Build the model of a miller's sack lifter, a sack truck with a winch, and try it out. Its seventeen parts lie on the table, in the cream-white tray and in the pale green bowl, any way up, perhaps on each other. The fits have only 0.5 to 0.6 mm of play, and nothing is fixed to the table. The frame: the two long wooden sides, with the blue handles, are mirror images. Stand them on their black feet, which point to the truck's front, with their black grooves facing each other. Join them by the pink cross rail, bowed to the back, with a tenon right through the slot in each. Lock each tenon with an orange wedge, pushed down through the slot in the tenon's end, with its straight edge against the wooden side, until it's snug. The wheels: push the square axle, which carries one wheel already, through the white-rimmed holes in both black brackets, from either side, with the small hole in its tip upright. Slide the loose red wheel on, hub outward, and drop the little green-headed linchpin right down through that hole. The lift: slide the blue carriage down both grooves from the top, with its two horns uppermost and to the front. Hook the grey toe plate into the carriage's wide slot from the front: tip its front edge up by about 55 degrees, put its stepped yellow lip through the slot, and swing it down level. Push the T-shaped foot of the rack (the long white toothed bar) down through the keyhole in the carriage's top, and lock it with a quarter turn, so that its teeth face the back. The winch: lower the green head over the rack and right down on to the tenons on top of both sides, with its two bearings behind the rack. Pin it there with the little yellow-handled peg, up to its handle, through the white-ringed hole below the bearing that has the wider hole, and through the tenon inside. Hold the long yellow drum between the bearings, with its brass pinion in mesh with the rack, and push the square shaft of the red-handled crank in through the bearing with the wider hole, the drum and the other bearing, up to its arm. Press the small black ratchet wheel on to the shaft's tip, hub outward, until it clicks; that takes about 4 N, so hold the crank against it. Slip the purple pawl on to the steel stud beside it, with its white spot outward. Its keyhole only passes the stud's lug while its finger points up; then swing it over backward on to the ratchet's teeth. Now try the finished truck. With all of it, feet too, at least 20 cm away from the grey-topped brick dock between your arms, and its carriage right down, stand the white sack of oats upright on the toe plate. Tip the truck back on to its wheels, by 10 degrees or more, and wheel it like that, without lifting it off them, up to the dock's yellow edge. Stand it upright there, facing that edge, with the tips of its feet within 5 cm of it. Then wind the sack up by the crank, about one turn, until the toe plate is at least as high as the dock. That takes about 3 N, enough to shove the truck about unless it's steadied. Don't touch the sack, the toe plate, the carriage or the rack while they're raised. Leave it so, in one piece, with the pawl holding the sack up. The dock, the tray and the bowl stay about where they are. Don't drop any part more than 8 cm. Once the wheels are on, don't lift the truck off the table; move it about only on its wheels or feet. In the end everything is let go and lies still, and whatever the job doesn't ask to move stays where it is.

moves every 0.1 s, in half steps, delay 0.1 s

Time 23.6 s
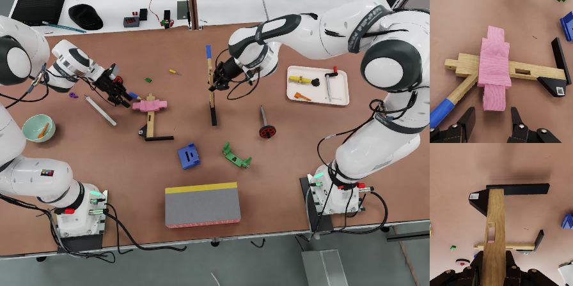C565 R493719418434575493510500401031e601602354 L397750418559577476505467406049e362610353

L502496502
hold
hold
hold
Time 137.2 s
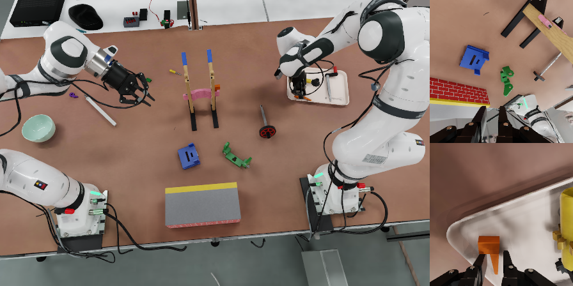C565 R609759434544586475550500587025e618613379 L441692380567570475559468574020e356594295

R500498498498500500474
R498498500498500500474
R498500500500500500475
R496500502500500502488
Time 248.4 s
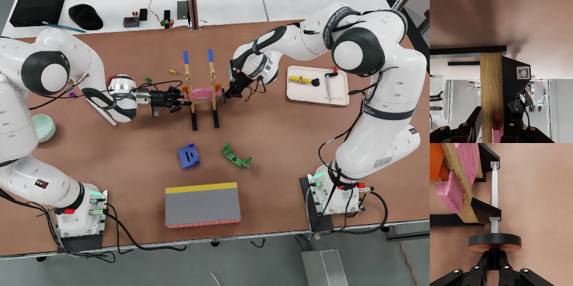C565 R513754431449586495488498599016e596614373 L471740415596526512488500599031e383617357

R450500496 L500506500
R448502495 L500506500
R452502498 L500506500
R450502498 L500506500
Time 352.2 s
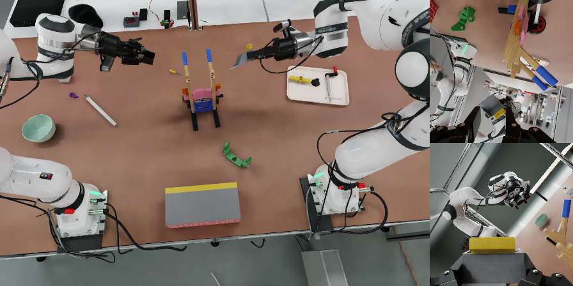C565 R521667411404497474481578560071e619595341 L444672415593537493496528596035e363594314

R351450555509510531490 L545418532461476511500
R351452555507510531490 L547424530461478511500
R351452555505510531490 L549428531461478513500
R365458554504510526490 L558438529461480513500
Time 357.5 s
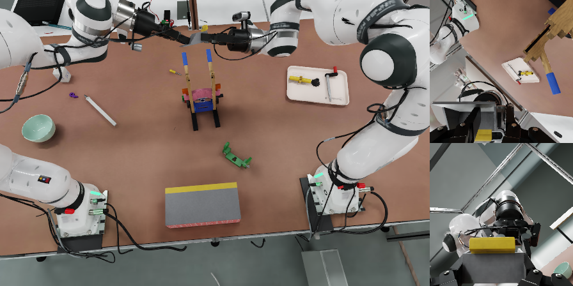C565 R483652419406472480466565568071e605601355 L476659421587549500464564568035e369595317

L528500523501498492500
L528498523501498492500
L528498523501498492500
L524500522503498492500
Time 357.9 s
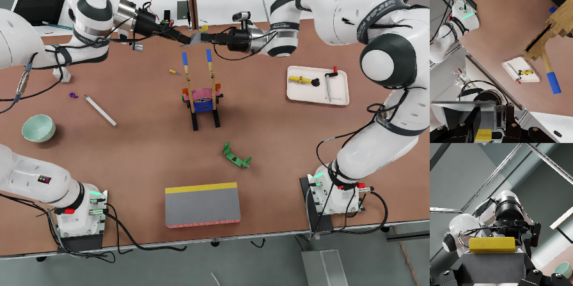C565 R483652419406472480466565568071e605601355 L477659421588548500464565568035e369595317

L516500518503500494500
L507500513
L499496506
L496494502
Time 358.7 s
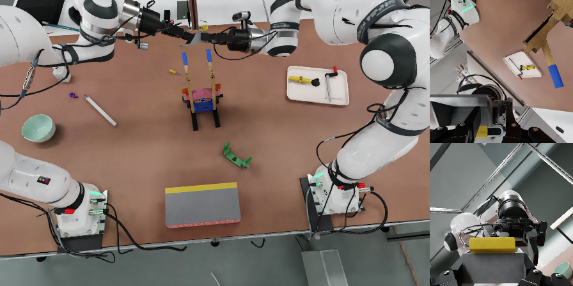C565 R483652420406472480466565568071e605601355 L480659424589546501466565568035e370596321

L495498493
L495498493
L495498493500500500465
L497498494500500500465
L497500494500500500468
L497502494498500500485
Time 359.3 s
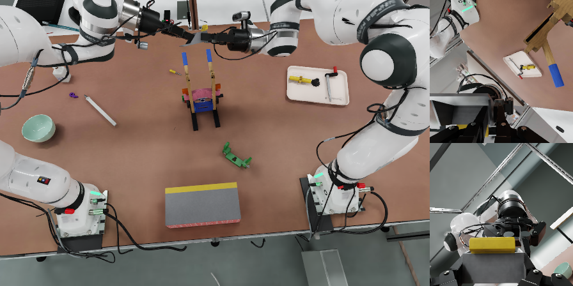C565 R483652420406472480466565568071e605601355 L480659424589545501466565568009e370596321

L494504495
L494504495
L496504496
L496504496
L496504496
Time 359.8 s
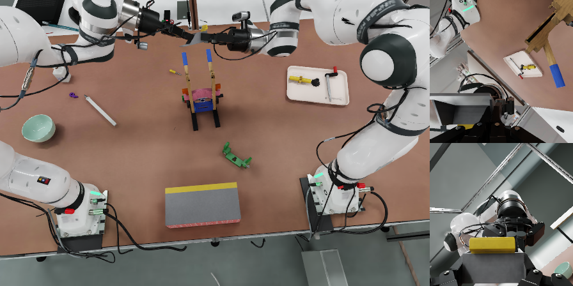C565 R483652419406472480466565568071e605601355 L480659424589545501466565568003e370596320

L496504498
L498504498
L498504498
R502502502 L498504498
R502502502 L498504498
R502502502 L498504498
R502502502 L498504500
R502502502 L498504500
R502502502 L498504500
R502502502 L498504500
R502502502 L498504500
R502502502 L498504500
R502502502 L498504500
R502502502 L498504500
R502502502 L498504500
R502502502 L498504500
R502502502500500500514 L498504500
R502502502500500500508 L498504500
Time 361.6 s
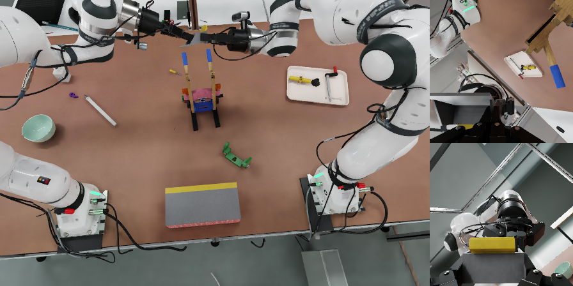C565 R483652419406472480466565567071e605601355 L480659424589545501467565568003e370596320

R502502502500500500508 L498504500
R502502502500500500505
L502494504
R495500491 L506488505
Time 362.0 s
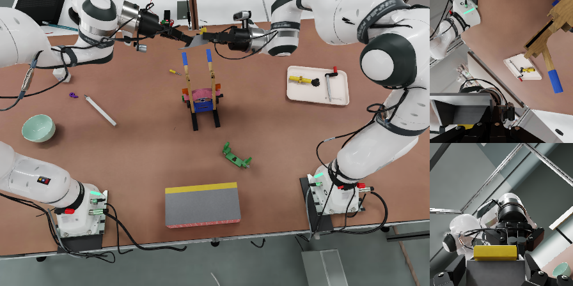C565 R484652421406472481467565568079e605601355 L479661423589546500466566567003e370596320

R495500491 L506488505
R495502491 L506490505
R495502491 L505494507
R495504493 L505496507
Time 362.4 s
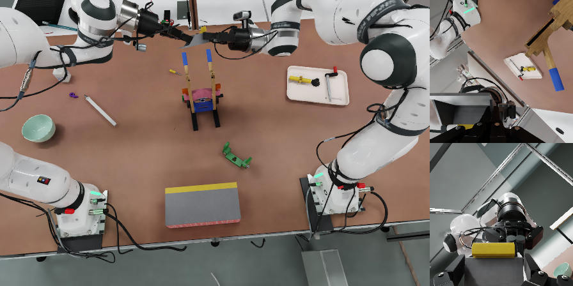C565 R484652420406472480466565568079e605601355 L479659423589545500466566567003e370596319

R496504496 L505498507
L506500505
L504502504
R500504502 L504504504
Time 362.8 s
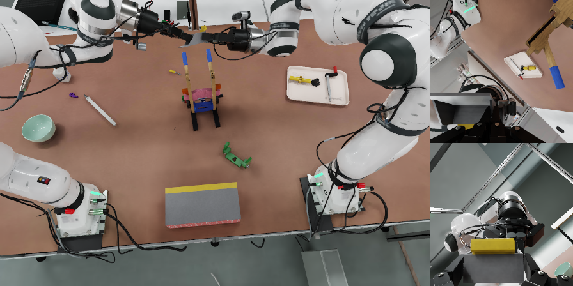C565 R483652419406472480466565568079e605601355 L479659423589545501467565568003e370596319

R500504502 L504504504
R500504502 L504504504
R520510506 L504504504
R537514509 L501506506
R537514509 L501506506
R545512510 L499504506
R546510506
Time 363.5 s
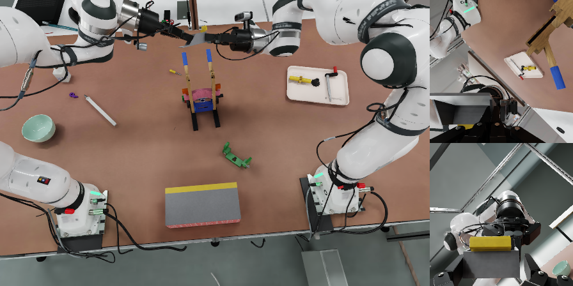C565 R486654421406473480467566568079e606601356 L480659423589545500467566568003e370596320

R546510504
R538506501
R534504499
R530504499
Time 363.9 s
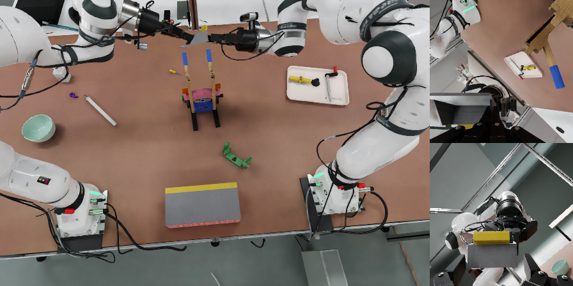C565 R491655422406473480467566567079e607601356 L480659424589545501467566568003e370596320

R530502497
R530502499
R532502499
R532502499
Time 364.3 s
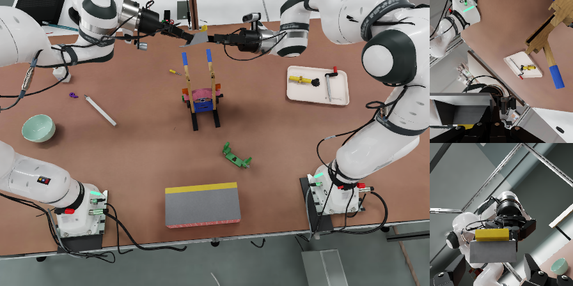C565 R493656423406473480466566567079e608601357 L480659424589545501466566568003e370596320

R526500496
R520498496
R515498493
R513496493
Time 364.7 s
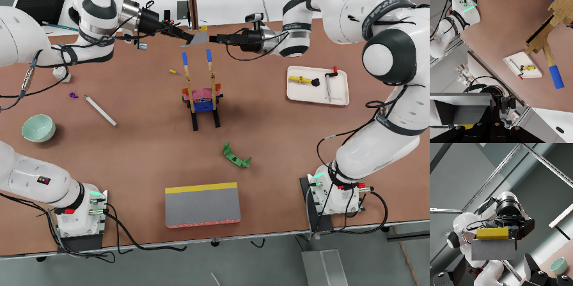C565 R495657423406472480466567567079e608601357 L480659424589545501466565568003e370596320

R513496493
R513496493
R513498493
R510498495
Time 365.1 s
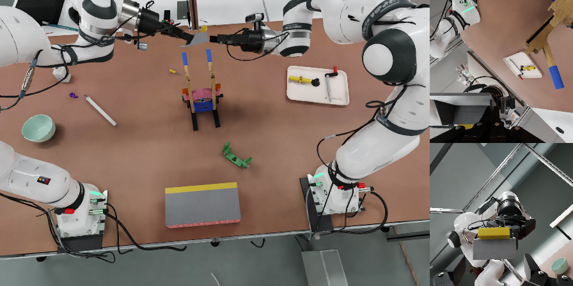C565 R496657423406472480466566567079e608601357 L480659424589545501466565568003e370596320

R506496497
R502496496
R500494496
R500496496
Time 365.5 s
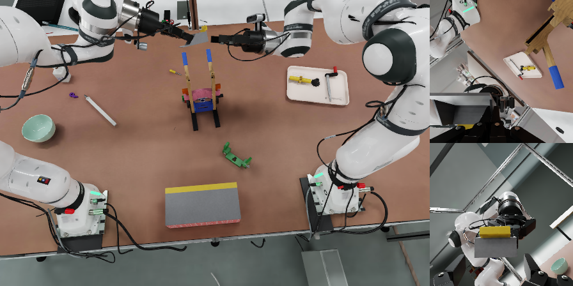C565 R497657423406472480466565567079e608601357 L480659424589545501466565568003e370596320

R500496496
hold
hold
hold
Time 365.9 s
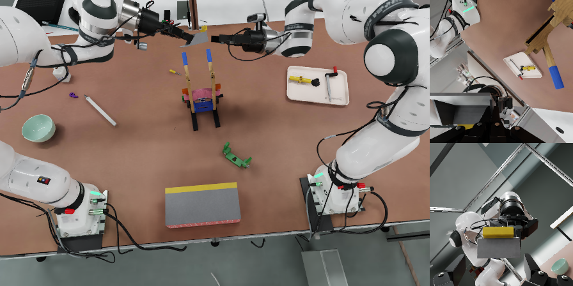C565 R497656422406472479465565568079e609601356 L480659424589545501466565568003e370596320

R498504504
R498504504
R498504504
R498502504
R498502504
R498502504
R498502504
R498502502
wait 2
R510518503484500495483 L502484474520512506497
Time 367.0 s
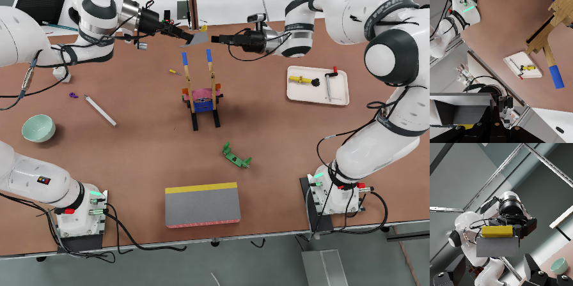C565 R497656422406472480466565568079e609601356 L480659424589545501466565568003e370596320

R520534504469500491483 L504466452537526511497
R534554503449500485483 L506448432551536515497
R546566504437500482500 L507438420559542515497
R552572507429502482500 L506440416561546514497
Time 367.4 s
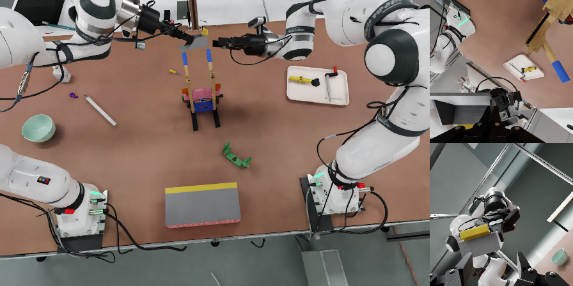C565 R499662422405475483470577557062e609601356 L480655418586551498471551581003e369595316

R552572507425502481500 L506448414559548513497
R550570504425504481500 L506456412559550513497
R548568504426504479500 L506462412557552513497
R544568504426504479500 L506466410557554511497
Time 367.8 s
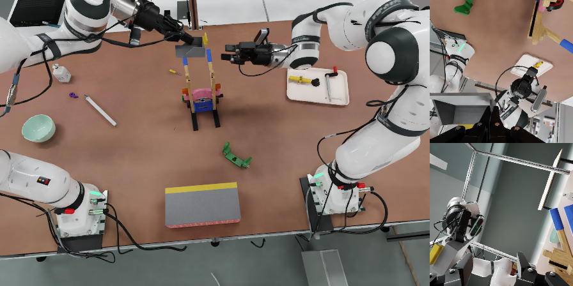C565 R506675423402482491480595525062e610601356 L481646406580560495489522597003e367594306

R544566504425504481500 L506466410557554511497
R542568502425502481500 L506470408555556509497
R540570500427502481500 L506474408553556509497
R538574499428500479500 L506480406553558509497
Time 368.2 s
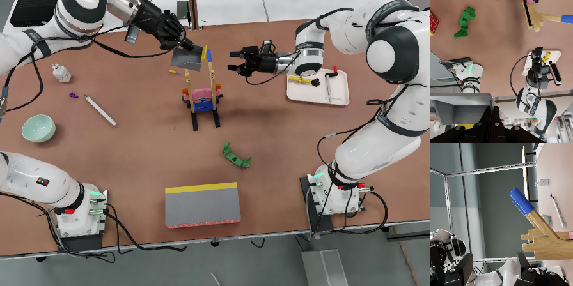C565 R512687425400491498491599488062e611601357 L483640393574567493515495599003e366594299

R534578499428500479500 L506484406551560509497
R530582499425500481500 L507494404552562507497
R526586500425500481500 L504500406550562506497
R520594500425500481500 L504510408550564506497
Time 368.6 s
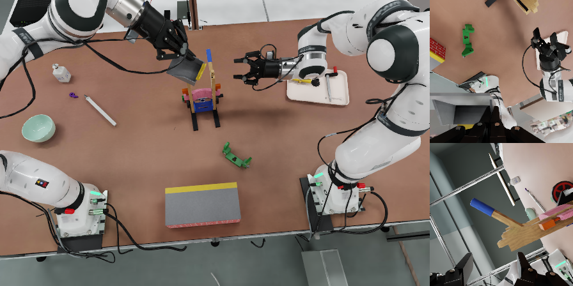C565 R517699424400503500503588453062e611601357 L484638379567573490543472586003e364594292

R516598501425500481500 L504518408548564506497
R508600503425500481500 L504530412546566506497
R499600506425500481500 L504540416544566504497
R489600509425500481500 L501552426544568504497
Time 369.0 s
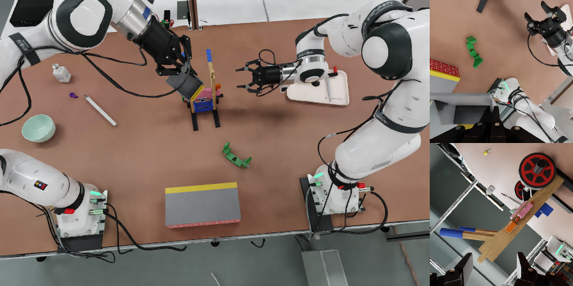C565 R520712423401514497511564424062e610603361 L486641366560579489568457560003e362595288

R479600508423500481500 L500562434544568504497
R465600505423498481500 L501570448542568504497
R454600500425498481500 L502574456542568502497
R440588497433498484500 L503576470540568502497
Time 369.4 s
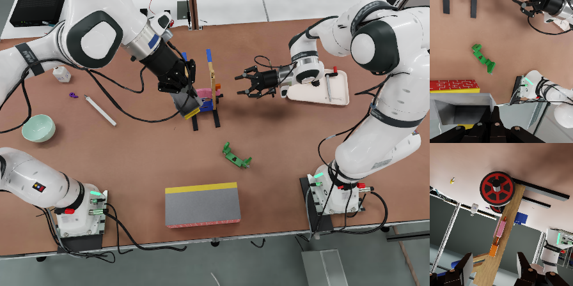C565 R520725423403522492515530406062e607607368 L486651356552585487584452525003e360595286

R432578494443498485500 L504576478538568501497
R432558494461498490500 L507572487534564501497
R436540494476498496500 L513570493530562501497
R448526495488498499500 L516572499526562500497
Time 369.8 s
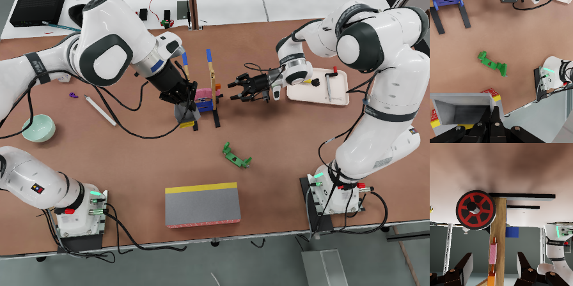C565 R513734422405527486516505401062e602613374 L484662353545589489588454488003e360595286

R458520498492500501500 L518574504526564500497
R458518500494500501500 L517572508524562500497
R454518502494502501500 L519568508522558500497
R450520502494504501500 L519564510520556500497
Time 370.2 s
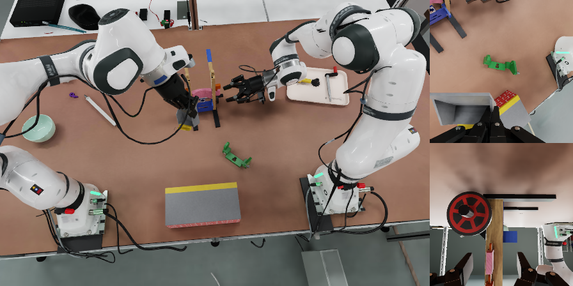C565 R508736420405527483518503402062e600615376 L483673353539591489581460458003e362595290

R446520501494504501500 L517562510520556500497
R444522501494504503500 L517562512518556500497
R444522501494504503500 L517562514518558500497
R449520504494506503500 L516568518518562502497
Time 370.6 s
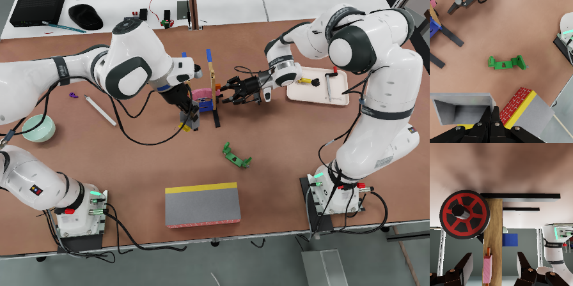C565 R503737419406528482519503402062e598616376 L483681355534593489568468435003e365594295

R457518506494506503500 L516572520520564502497
R467516507494506503500 L516578524520570502497
R475512508494506503500 L516584528522574502497
R479512508494506503500 L515586529520576504497
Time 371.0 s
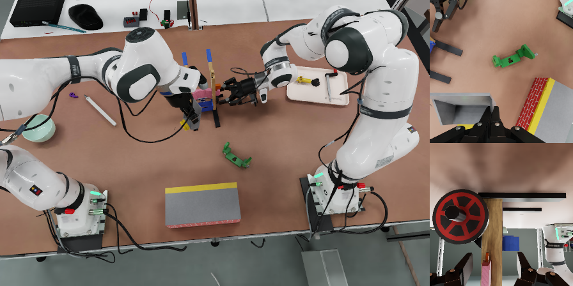C565 R500739419405527482519502402062e596618377 L482691359528596491546478414003e369594300

R479510508494506501500 L515586531520578504497
R479510508494506501500 L515586533518578504497
R482510504496504502500 L517584538518580504497
R488508503 L516582542516580503497
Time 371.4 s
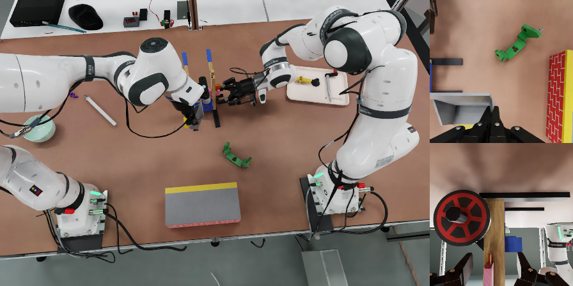C565 R499739419405527483517501402062e596618378 L481703363520598493512490401003e374595308

R494506501 L518580544516580505497
L520578546514580505497
L522578546512580505497
R502494500 L522580548512580505497
